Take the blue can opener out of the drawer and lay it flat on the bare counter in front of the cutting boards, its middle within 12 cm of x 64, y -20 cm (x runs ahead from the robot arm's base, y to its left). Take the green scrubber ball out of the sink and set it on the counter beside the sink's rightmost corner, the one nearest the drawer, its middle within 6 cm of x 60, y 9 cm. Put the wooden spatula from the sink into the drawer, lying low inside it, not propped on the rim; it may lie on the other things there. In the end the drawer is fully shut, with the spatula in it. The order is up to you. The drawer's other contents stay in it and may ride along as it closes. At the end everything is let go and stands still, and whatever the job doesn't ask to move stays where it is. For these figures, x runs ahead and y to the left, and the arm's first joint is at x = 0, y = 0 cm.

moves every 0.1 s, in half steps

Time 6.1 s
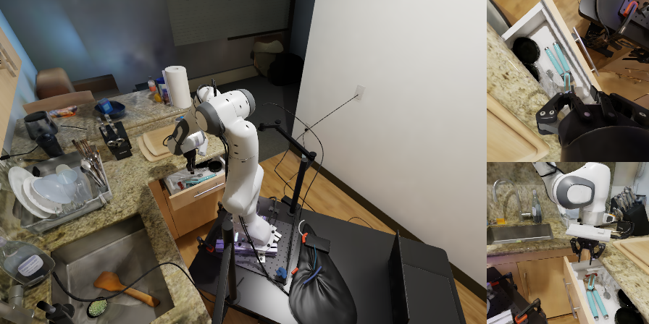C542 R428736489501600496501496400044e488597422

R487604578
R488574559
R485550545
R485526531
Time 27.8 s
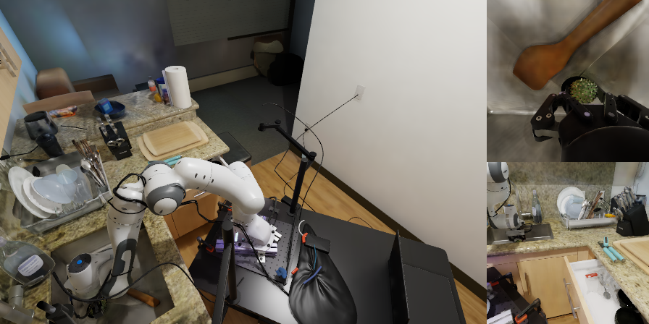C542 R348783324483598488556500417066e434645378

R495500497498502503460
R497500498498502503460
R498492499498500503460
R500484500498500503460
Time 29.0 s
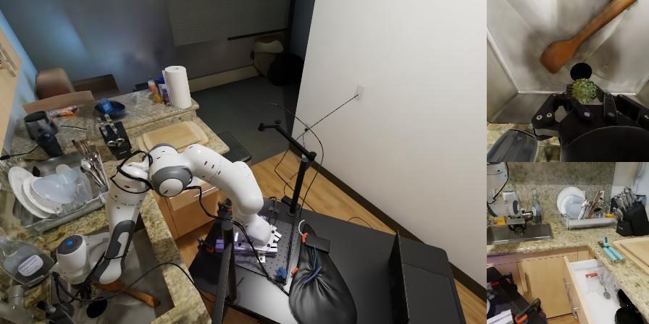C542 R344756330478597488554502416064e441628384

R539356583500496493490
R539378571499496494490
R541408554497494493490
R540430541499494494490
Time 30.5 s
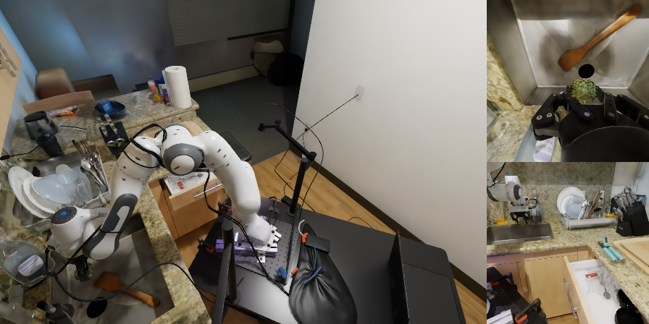C542 R346736342480597489554502416064e451615393

R526488505498496496490
R523488505
R517488507
R511492505
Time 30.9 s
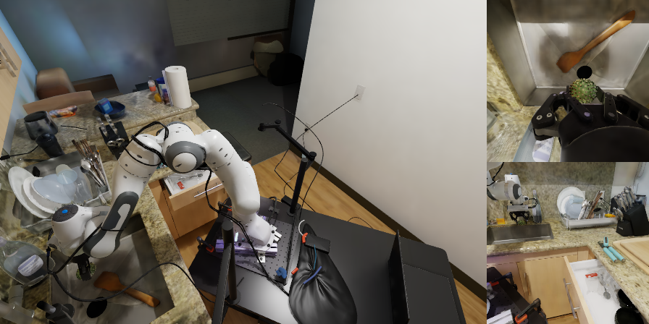C542 R348735342481597488555500417064e452614394

R508496503
R504500501
hold
hold
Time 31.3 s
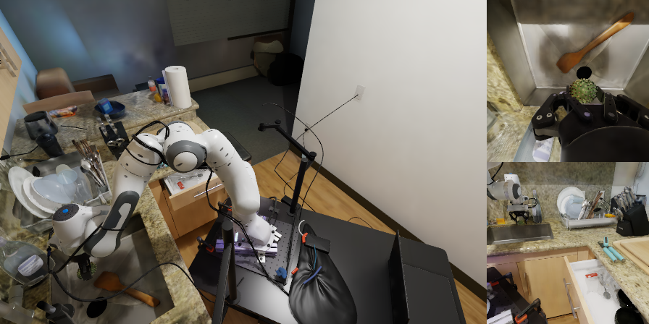C542 R349735342481597488556500417064e453613394

hold
hold
R502496518
R503492535
R505484568
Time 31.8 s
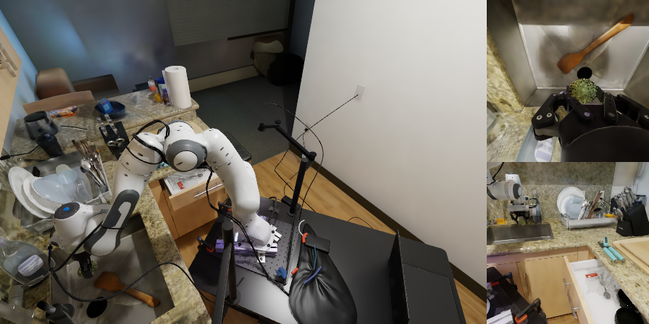C542 R349734344482598488556500417064e453613395

R507478591
R511468625
R516462647
R520458666
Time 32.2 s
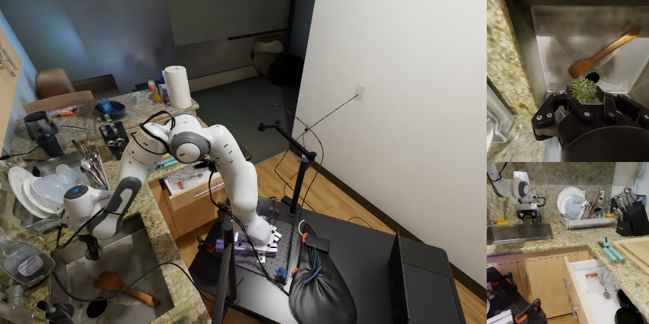C542 R349731363482597487555499417064e458609401

R523458676
R525464677
R526468675
R523478673
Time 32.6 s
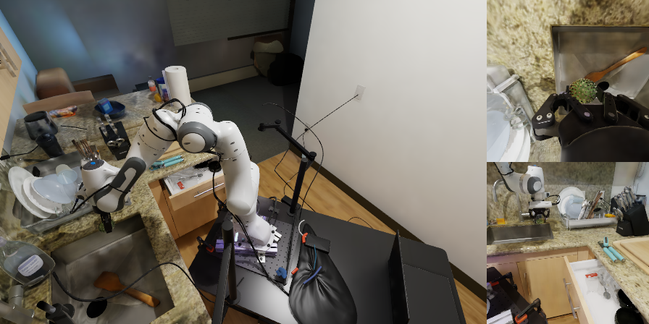C542 R352726391482598487555500417064e465604408

R520486673
R517494674
R515502675
R512510661
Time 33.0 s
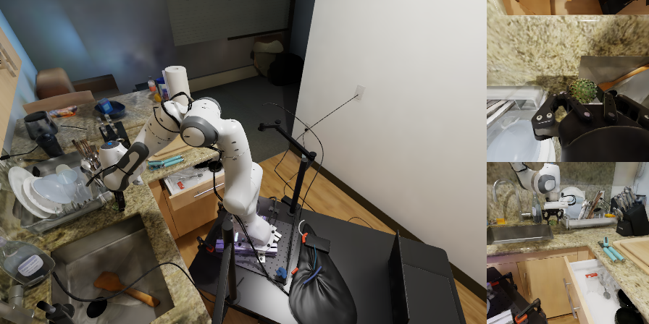C542 R355725418482598487555500417064e468603414

R507516646
R500534613
R493552587
R486572551
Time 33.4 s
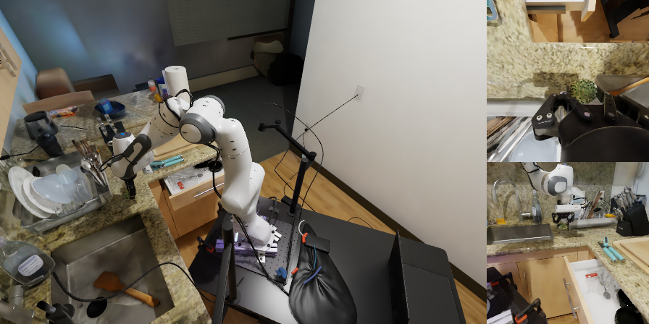C542 R359728436483598488556499417064e468603419

R478586526
R470580514
R467570507
R467552507
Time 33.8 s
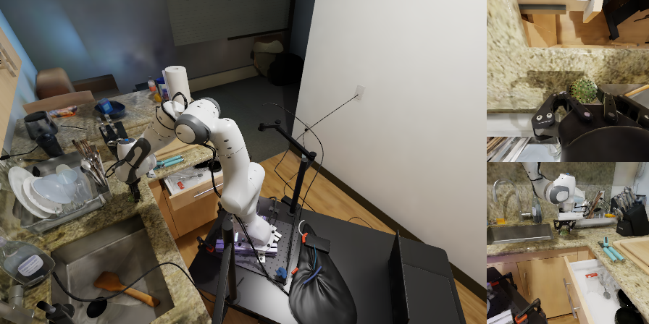C542 R360738438484598487556498417064e463607422

R467538507501500506490
R467524507501500506490
R467516507501502506490
R466512509503502507490
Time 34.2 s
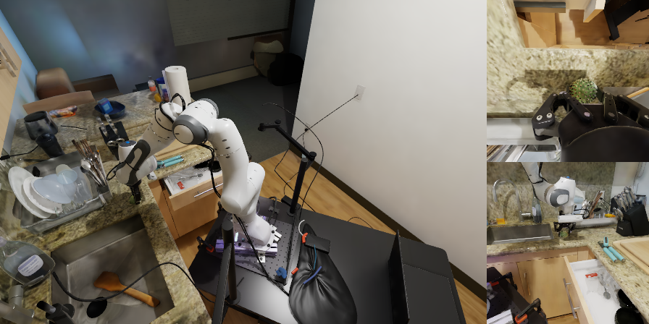C542 R360741438484598486556497417064e462608423

R466510509503502507490
R467510507501502506490
R468510508501502506490
R470512506501502506490
R470512506501502506490
R470512506501502506490
R470512506501502506490
R470512506501502506490
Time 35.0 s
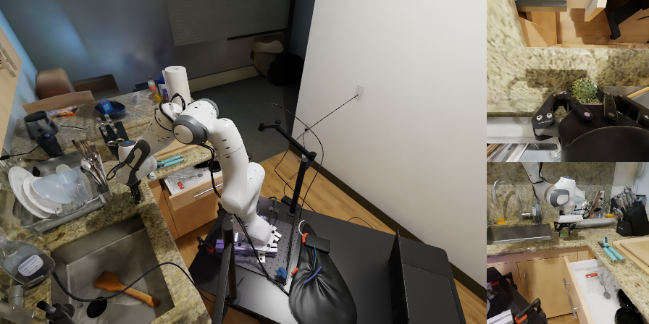C542 R360741438483598487556498417064e462608423

R472512506
R479510503
R486506500
R494500498
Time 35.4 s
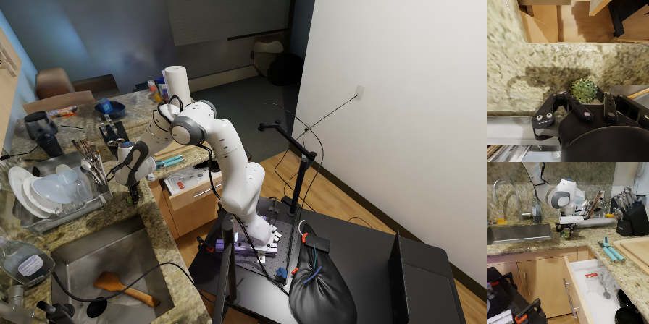C542 R356743439481597487555499417064e459610424

R498496499
R503494499
R504494501
R504494501
R506496499
R506496499
R507496500
R507496500
R507496500
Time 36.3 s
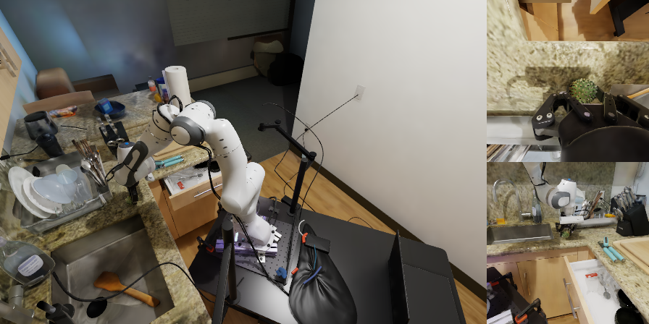C542 R355743438481597487556499417064e459610424

R507498500500500500524
R507500500501500498524
R506500502501500498524
R506500502501500498518
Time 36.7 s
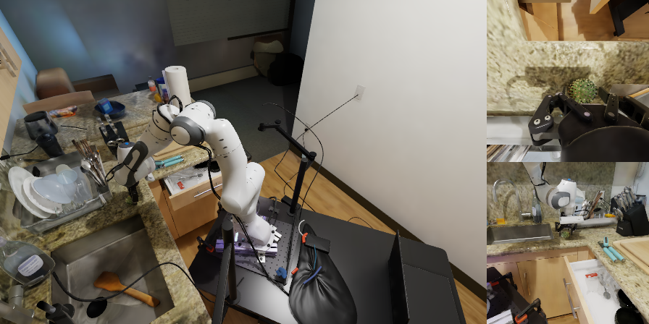C542 R355743438481597487555499417083e459610424

R506500502503500499509
R506498502
R506498502
R506498502
R508500503
R508500503
R508500503
R508498503
R508498503
R508498503
R508498503
R511482505
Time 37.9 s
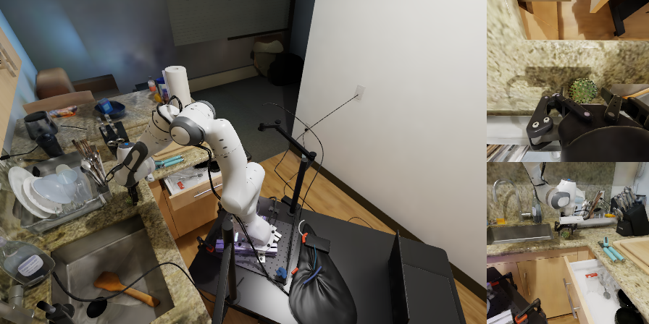C542 R355743438481597487556500417088e459610424

R514466507
R521432509
R528402509
R541392463498514492500
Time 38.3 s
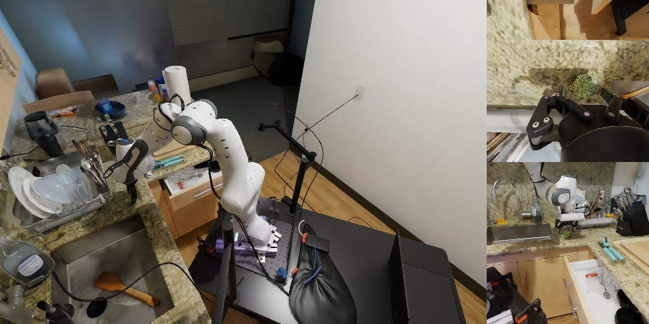C542 R354737439480597488555501417088e461608422

R555394416497528486500
R561424363498542482500
R564456329499548480500
R565480313500552478500
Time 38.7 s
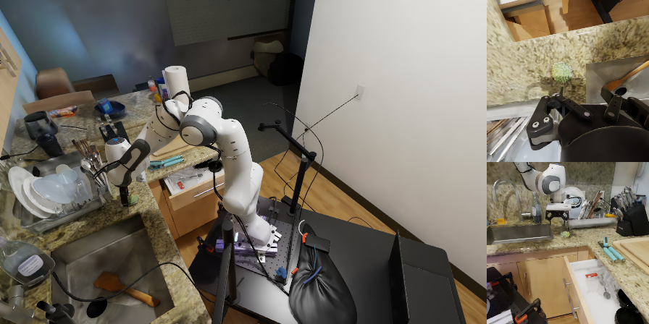C542 R357726420483598489538496408088e469602414

R565494318503554478500
R563496328504556479464
R558494335504558479464
R555494340506558480467
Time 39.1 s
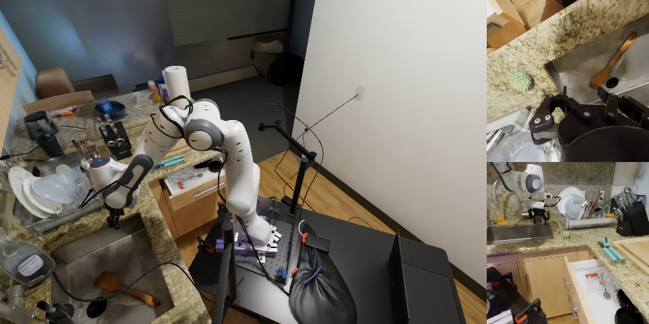C542 R363727391489599492511493401071e470601407

R552494340509558479476
R545508343508556481485
R538520343509554482494
R531556355508546484500
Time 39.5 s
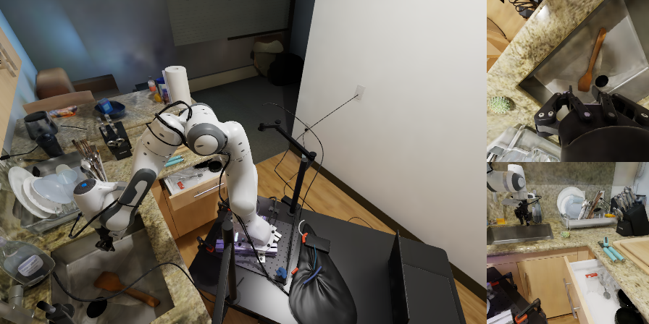C542 R370728365494600496484495401052e469602401

R524588365508540484500
R515616397506528487500
R507632423505520492500
R497622450503512495500
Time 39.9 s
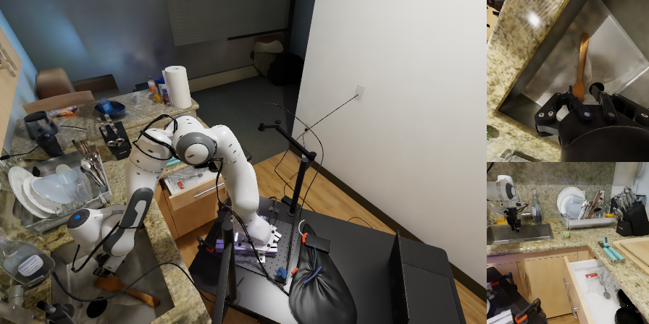C542 R374742347499600499471498404052e459608395

R492608468502508497500
R489576481
R488548490
R488522497
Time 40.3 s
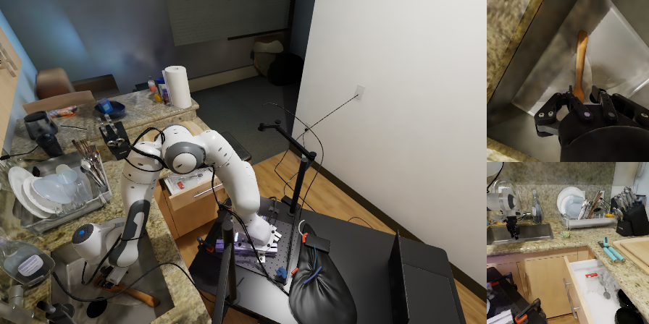C542 R375755343501600498470499405052e451615393

R490506501
R491500503
R492498504
R497500505
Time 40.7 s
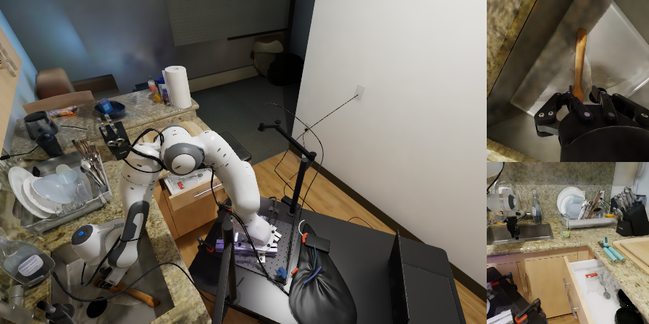C542 R373755343500600498469498405052e450615392

R499500504
R499502504
R499502504
R499502504
R499502504
R499502504
hold
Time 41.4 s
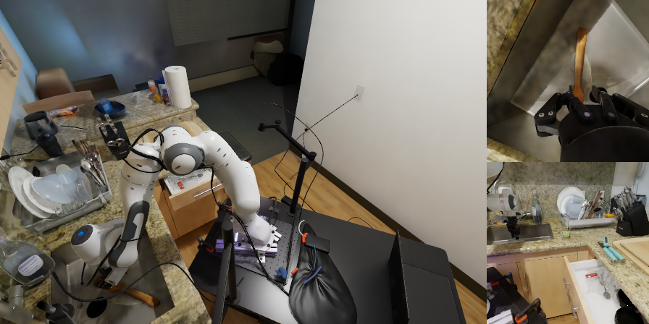C542 R373755343500600499469499405052e450615392

hold
hold
hold
hold
hold
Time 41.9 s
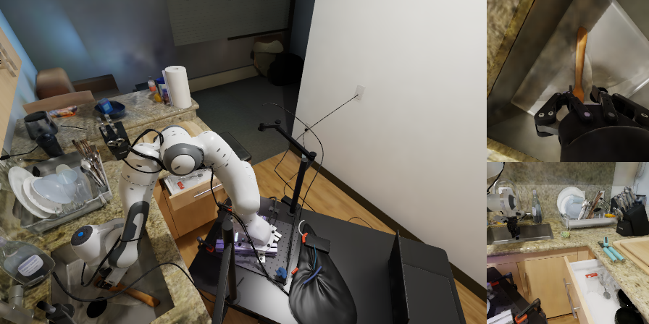C542 R373756343500600499469499405052e450616392

R500512500
R498526499
R496554495
R493578493
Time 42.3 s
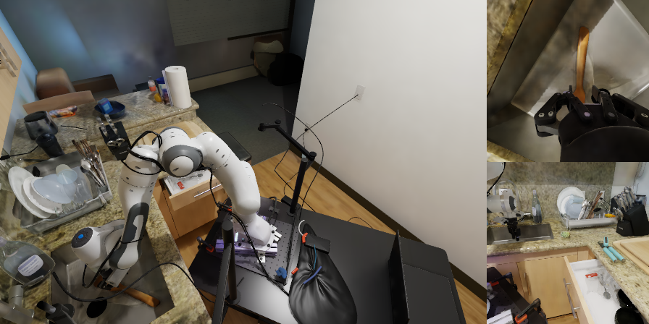C542 R374759344501600501469501405052e448618392

R488594490
R484602487
R484598487
R484590487
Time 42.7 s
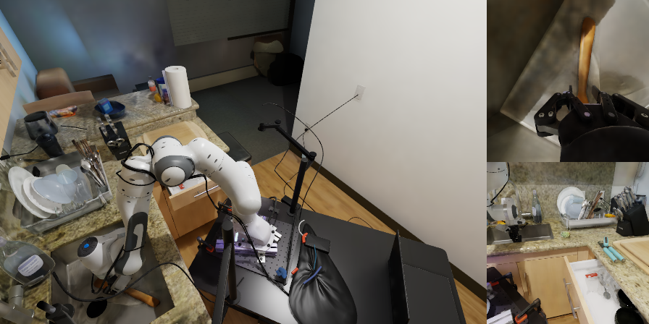C542 R374773344502600502469502405052e442625389

R486570488497502505500
R486554488497502505500
R488540490497502505500
R488534490495500504500
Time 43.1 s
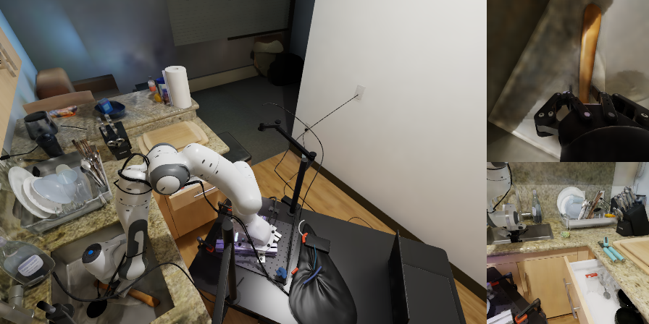C542 R373781344502600502468503405052e438631387

R489524491495500504500
R491518492495500504500
R490512493497500505500
R491506492496500507500
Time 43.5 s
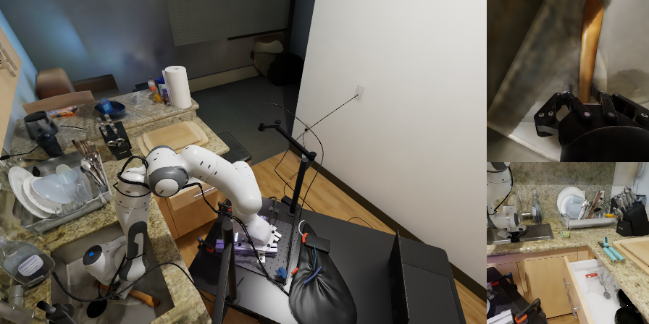C542 R373784343502600502468503405052e437634386

R493504493497500505460
R494506494495500504460
R496506495495500504460
R500508500496502502460
